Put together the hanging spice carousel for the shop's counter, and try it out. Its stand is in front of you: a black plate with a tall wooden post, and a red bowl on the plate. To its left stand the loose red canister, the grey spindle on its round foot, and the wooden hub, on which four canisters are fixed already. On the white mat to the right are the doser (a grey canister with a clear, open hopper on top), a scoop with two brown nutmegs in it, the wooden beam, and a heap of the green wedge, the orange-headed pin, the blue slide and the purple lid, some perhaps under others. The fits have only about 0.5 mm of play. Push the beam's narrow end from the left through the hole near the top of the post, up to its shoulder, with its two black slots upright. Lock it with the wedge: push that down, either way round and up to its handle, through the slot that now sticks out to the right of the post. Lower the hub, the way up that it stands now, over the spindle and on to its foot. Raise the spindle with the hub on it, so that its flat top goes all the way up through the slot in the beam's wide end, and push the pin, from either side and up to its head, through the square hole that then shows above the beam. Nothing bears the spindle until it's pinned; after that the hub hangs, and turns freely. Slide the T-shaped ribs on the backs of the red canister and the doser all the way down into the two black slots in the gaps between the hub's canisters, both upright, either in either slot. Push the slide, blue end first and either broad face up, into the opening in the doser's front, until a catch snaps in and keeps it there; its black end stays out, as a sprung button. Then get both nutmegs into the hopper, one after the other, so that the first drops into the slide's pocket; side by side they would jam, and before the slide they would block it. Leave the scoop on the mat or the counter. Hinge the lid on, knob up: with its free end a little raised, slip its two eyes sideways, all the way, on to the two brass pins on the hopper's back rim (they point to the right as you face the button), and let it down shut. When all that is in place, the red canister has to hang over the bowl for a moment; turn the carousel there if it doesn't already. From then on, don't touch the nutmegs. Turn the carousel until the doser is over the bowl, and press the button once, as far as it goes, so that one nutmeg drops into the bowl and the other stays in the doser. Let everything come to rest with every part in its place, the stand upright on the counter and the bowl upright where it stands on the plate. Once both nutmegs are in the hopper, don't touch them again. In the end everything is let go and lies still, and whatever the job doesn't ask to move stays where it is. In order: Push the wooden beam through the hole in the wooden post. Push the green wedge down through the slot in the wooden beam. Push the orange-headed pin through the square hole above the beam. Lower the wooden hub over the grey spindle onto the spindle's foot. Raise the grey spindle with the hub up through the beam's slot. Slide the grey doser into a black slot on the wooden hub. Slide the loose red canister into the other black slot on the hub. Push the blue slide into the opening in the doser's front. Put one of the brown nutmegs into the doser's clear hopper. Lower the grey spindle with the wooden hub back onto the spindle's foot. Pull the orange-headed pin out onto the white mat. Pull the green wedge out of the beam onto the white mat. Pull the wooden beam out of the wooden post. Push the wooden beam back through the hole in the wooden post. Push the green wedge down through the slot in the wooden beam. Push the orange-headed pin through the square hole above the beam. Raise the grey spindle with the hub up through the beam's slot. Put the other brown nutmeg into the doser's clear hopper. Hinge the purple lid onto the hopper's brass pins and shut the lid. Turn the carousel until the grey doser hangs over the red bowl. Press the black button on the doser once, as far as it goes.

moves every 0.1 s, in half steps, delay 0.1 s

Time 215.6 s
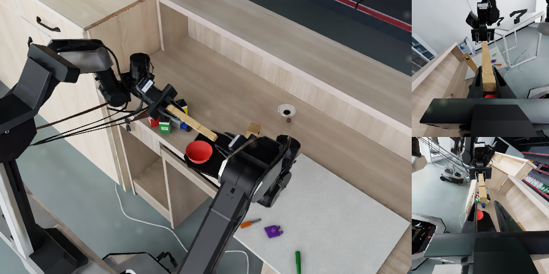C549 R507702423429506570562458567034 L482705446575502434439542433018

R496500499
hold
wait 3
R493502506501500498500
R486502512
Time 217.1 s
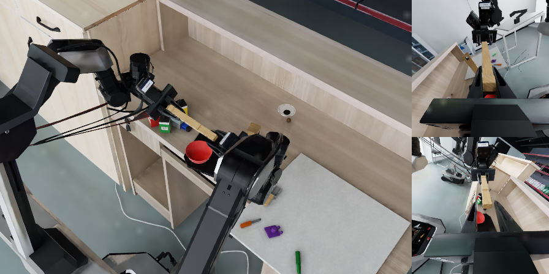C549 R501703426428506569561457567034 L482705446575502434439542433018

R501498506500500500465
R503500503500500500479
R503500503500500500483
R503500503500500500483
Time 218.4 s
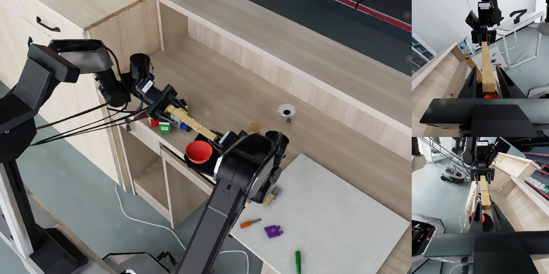C549 R502704427428506569561457567018 L482706446575502433439542433041

hold
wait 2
L500514527501490504500
L499528554500482506500
L496522550501484504500
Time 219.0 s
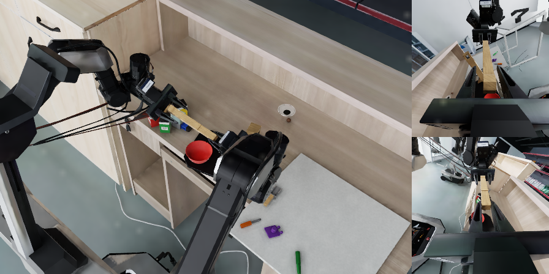C549 R502704427428506569561457567018 L482707449578503437442541430042

R521498478 L511526536501486506500
R543496458 L528528528500482506500
R560494444 L538528530501480506500
R548496461 L525522516501488504500
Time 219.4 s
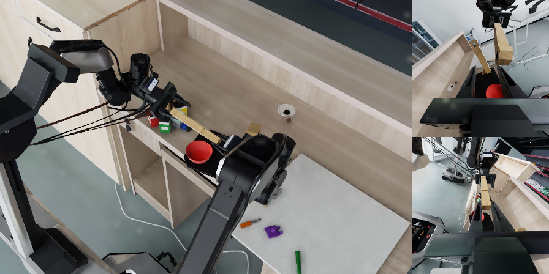C549 R506704421427506568559456568018 L486712457585507448449539423042

R543498465484512496490 L532526521499484504500
R539504457475518490490 L545536530500476506500
R531496466478514493490 L532530519500484506500
R532490465480516493490 L531530515498486507500
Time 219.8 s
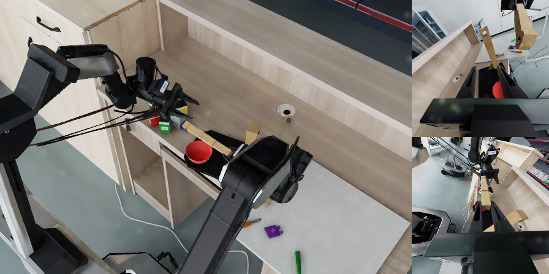C549 R512706415432516571563462568018 L491717462590510458457538418042

R532500463475518490490 L540532527500480508500
R533506452469520491490 L547534530500478508500
R535506450468522489490 L544540526498478509500
R535504452468522489490 L541538525498478507500
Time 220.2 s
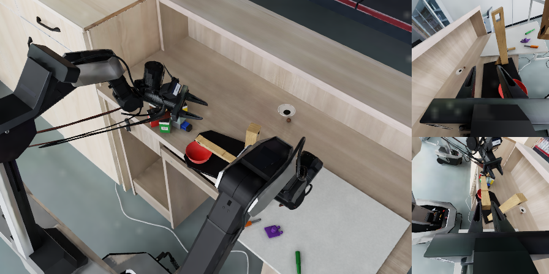C549 R518707406444537574569472567018 L500724469595515474470535412042

R533502452470520489490 L541534523500480506500
R532504453470520489490 L538532521500482506500
R532506453468520489490 L536528520500484506500
R534506454470522489490 L531526517499486504500
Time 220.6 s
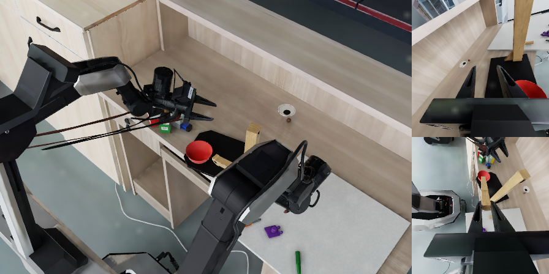C549 R523709399456555571574479563018 L506730474597519486480535408042

R539506457470524489490 L529524516499486504500
R549512473476528494490 L526522514499488504500
R555520488481532499490 L526520512499490504500
R563528511490534500490 L521516511499490504500
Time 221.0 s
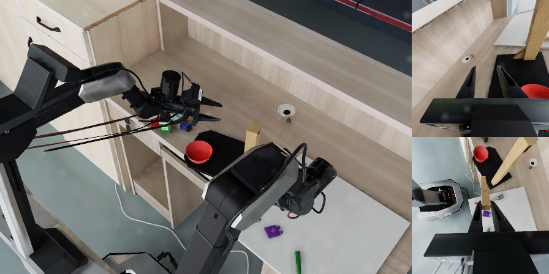C549 R531712392471571564584487553018 L511734478597522495488534407042

R565532527495534505490 L518514508499492502500
R545530522499524504490 L513508501
R542532529501522506490 L508506498498498500500
R545534538504526509490 L504504499
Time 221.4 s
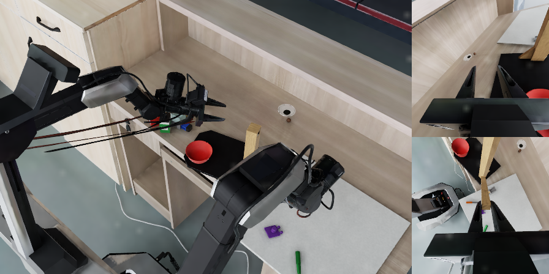C549 R542715397484571568594490533018 L514736480597523500492534406042

R540534535504520507490 L503502497
R538536538506520507490 L501504498
R544536545506526509490 L501504498
R539534542506522507490 L503504497499498502500
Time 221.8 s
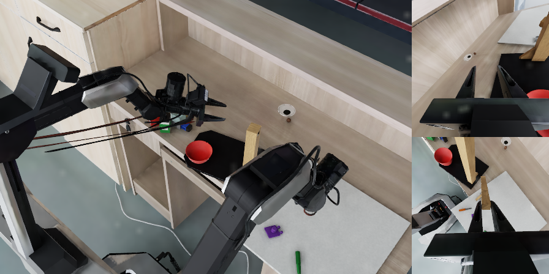C549 R552720405494567574599493515018 L514736480597523500492534406042

R532536546508518506490 L503502497
R531538556510520508490
R530540563510520506490 L500500502
R520544565510516506490
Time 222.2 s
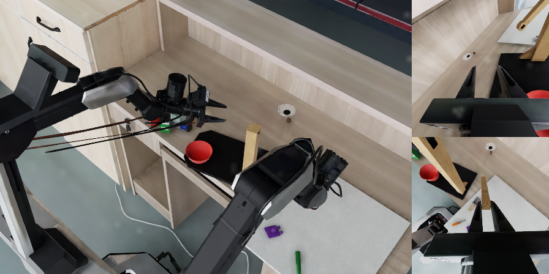C549 R558723414502562578600496501018 L515737479597524500492533406042

R515542568511514503490
R512542571513512503490 L500502502
R503536547507506502490
R498536548506504500490
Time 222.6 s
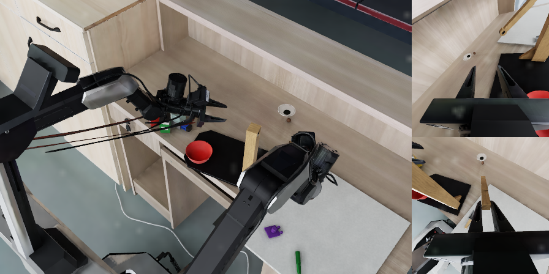C549 R562729428509555583600498491018 L515737479597524500492533406042

R500534560511508501490
R499530577516508498490
R492534549508504500490
R491538548506502500490
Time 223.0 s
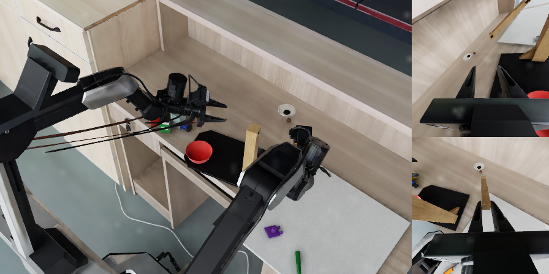C549 R562732439513548587599498486018 L515737479597524500492533406042

R497534561510506500490
R498530575516508498490 L500502502
R488534550508502500490
R489540548506504500490
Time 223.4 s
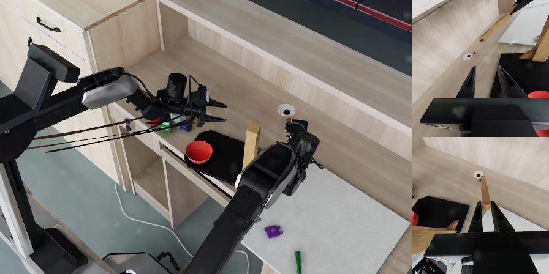C549 R562735451517540590598498482018 L515737480597524500492533406042

R496538557508508500490
R495534563510508500490
R488536544
R490538533500504502490
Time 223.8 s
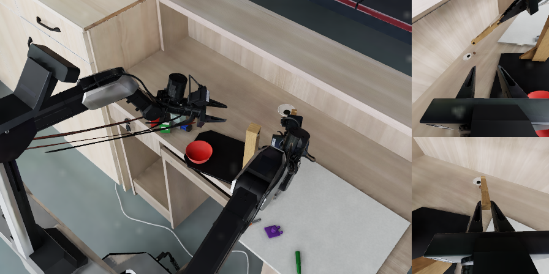C549 R562738461522534592597498477018 L515737480597524500492533406042

R495534528500508502490
R497528528502508501490
R489524523
R492522516498504500490
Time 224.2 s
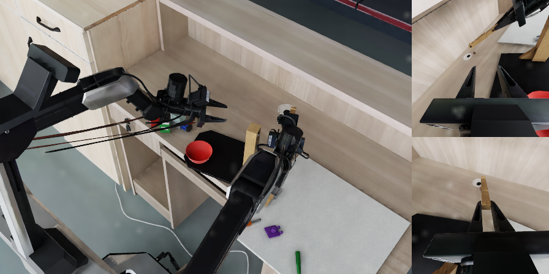C549 R562741467527532591596499472018 L515737480597524500492533406042

R495520514
R495518514500504502490
R495518514
R495518512498504500490
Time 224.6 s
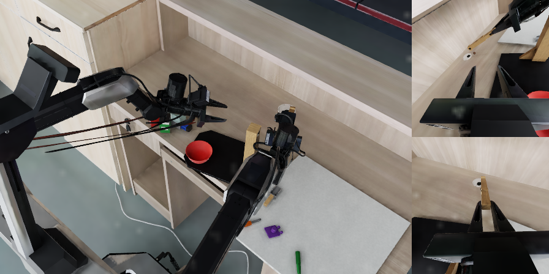C549 R562742469529532590595499470018 L515737480597524500492533406042

R496518509
R494516510500502502490
R497514505
R498512500
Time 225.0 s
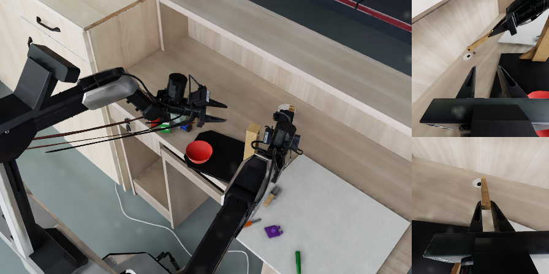C549 R562744471530533590595499468018 L515737480597524500492533406042

R500510498
R500506498
R500506500
R500506498
R500506498
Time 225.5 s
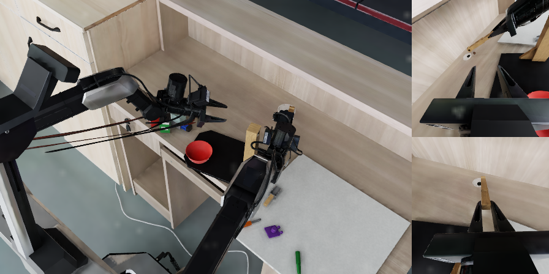C549 R562744471530533589595499468018 L515737480597524500492533406042

R500504498
hold
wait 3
R499506502
R497512505
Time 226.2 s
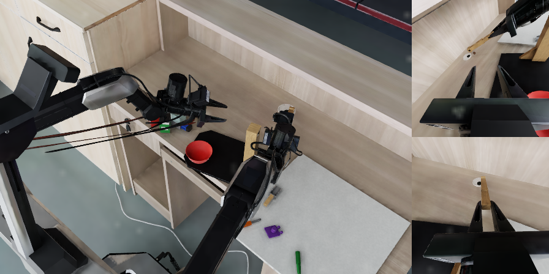C549 R562745471531533589595500468018 L515737480597524500492533406042

R495518505
R495520503
R496518501
R498516500
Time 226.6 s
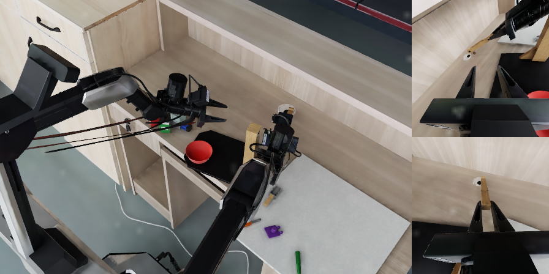C549 R561748471531533589595499468018 L515737480597524500492533406042

R500512500
R500510500
R500506500
hold
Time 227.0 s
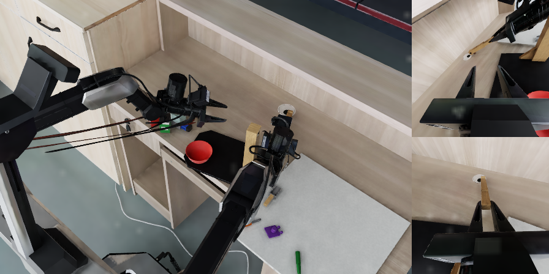C549 R561750471531533589595500468018 L515737480597524500492533406042

hold
hold
R501500496
R500496492
R500498485
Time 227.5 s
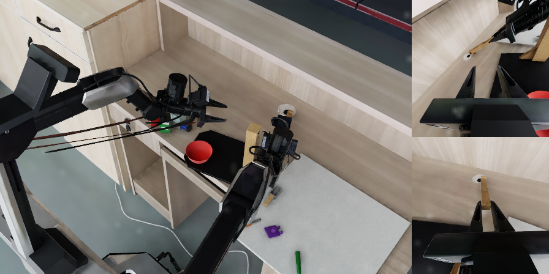C549 R561750471531532590595499468018 L515737480597524500492533406042

R502494483
R501492479496498501490
R502492475494496501490
R503488472494498501490
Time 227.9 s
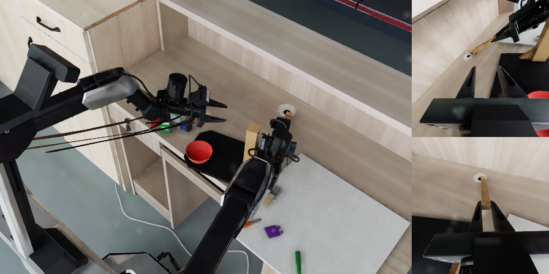C549 R559749468529534590595500469018 L515737480597524500492533406042

R505490470494498501490
R503490470
R503490470496496501490
R503494481
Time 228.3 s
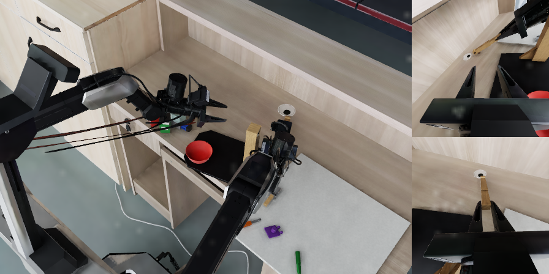C549 R559748463527537589596500471018 L515737480597524500492533406042

R506492482
R504494483498498500490
R503494481
R505494480
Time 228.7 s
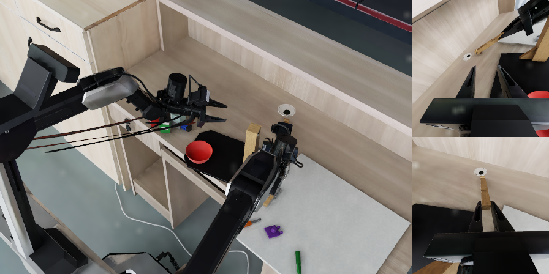C549 R558748460525538589596500473018 L515737480597524500492533406042

R503494481498498500490
R502494485
R504494484496500501490
R506494490
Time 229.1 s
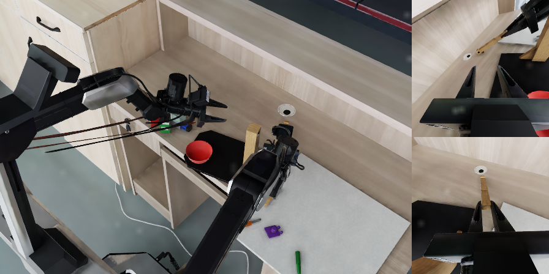C549 R558748458524540589596500473018 L515737480597524500492533406042

R505494495
R505496497
R505496497
R505496497
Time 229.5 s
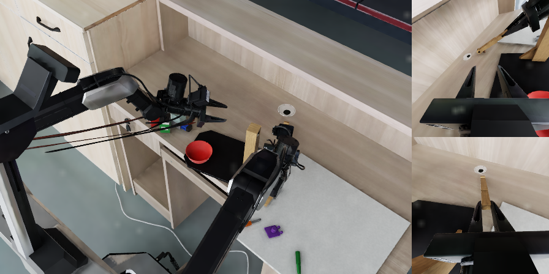C549 R558747458524540588596500473018 L515737480597524500492533406042

R503496497
R503498497
hold
hold
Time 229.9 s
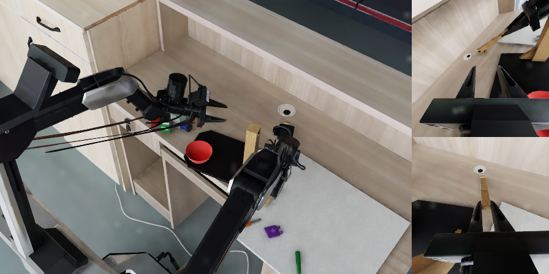C549 R559747457525540588596500473018 L515737480597524500492533406042

hold
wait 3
R498498492
R496498484
R497496480
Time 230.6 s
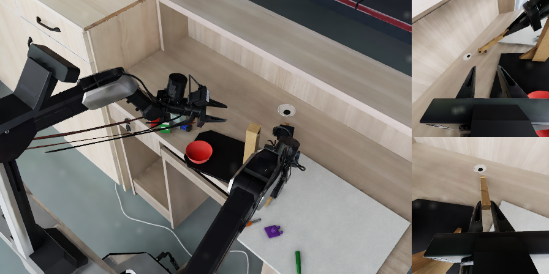C549 R558748456524541588596500473018 L515737480597524500492533406042

R498494482
R497494480500498500490
R495496479
R498496476498500500490
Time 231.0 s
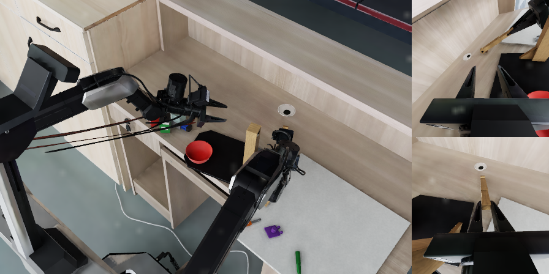C549 R557747452523541588597500475018 L515737480597524500492533406042

R496494474
R496494474496500501490
R496494474
R496494474
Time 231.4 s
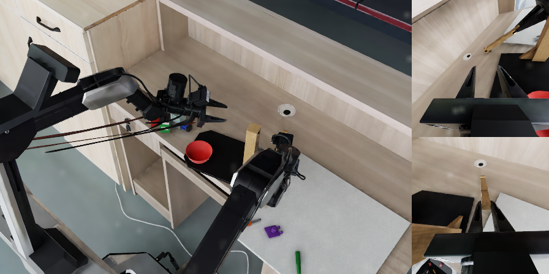C549 R556747447523543587597500475018 L515737480597524500492533406042

R496494474498500500490
R496494474
R496494474
R496496474498500500490
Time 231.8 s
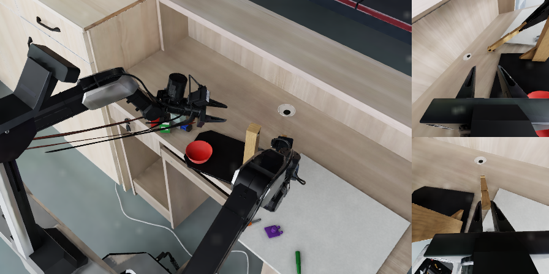C549 R555746442522544587597501475018 L515737480597524500492533406042

R496494474
R498494474498500500490
R498496474
R499494478498500499490
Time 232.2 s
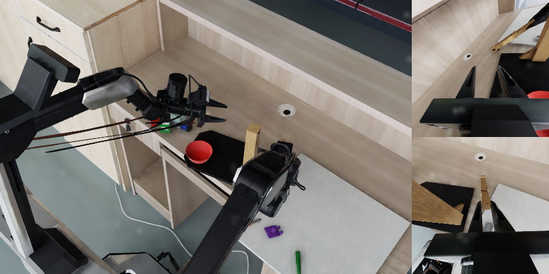C549 R554746437522546586597501475018 L515737480597524500492533406042

R497494480
R498494484
R499494486
R499496486500500500490
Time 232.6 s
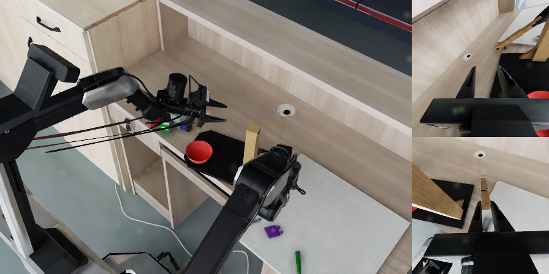C549 R553746434522547586597500476018 L515737480597524500492533406042

R500496490
R500496494
R500496494
R499496496
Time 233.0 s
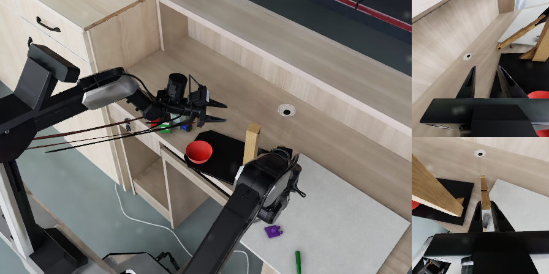C549 R553745431521547586597500476018 L515737480597524500492533406042

R501496498
hold
hold
hold
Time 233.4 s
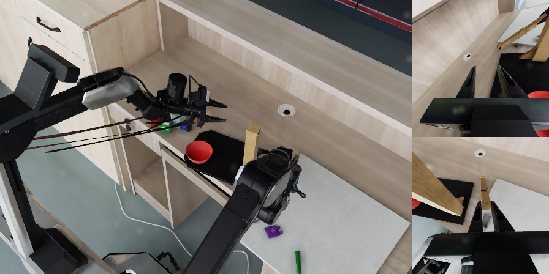C549 R553745431521547586597500476018 L515737480597524500492533406042

hold
hold
hold
hold
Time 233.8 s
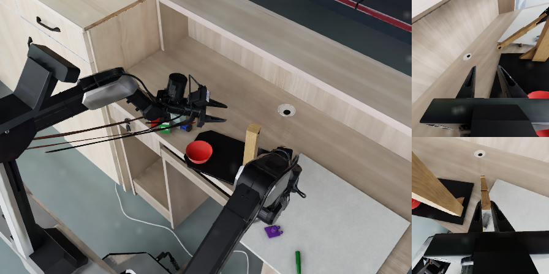C549 R553745431522547586597500476018 L515737480597524500492533406042

hold
hold
hold
hold
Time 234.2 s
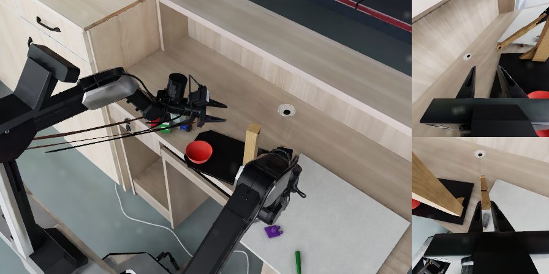C549 R553745431522547586597500476018 L515737480597524500492533406042

hold
hold
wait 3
R501478496498500500490
R500458494
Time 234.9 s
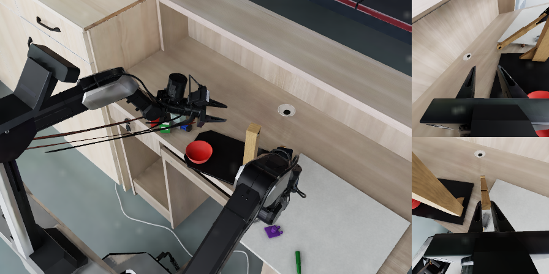C549 R553745431521547585597500476018 L515737480597524500492533406042

R491446490495514503490
R479450489491526506490
R460464489489528507490
R451470492489526507490
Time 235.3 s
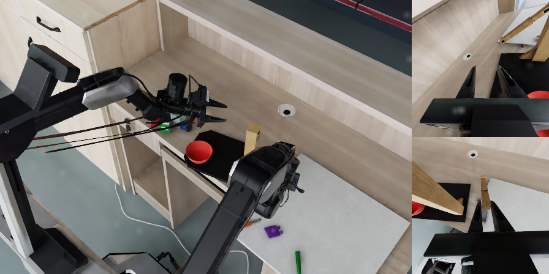C549 R552738427531552579593501463018 L515737480597524500492533406042

R454476489489528507490
R456476488489528507490
R456474488489528507490
R456472490489528507490
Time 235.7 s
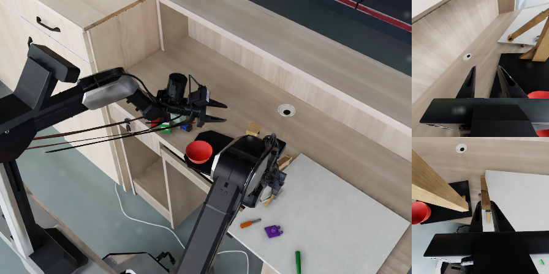C549 R545734423546562564580502440018 L515737480597524500492533406042

R457474492489528507490
R459476494491524506490
R469478501497514503490
R476486502497514503490
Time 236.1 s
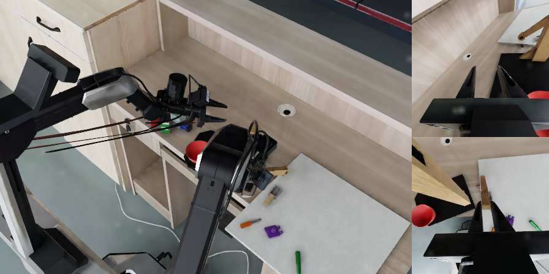C549 R539732420553568550568501427018 L515737480597524500492533406042

R481496499495516503490
R479498499495512503490
R486496503
R491502504
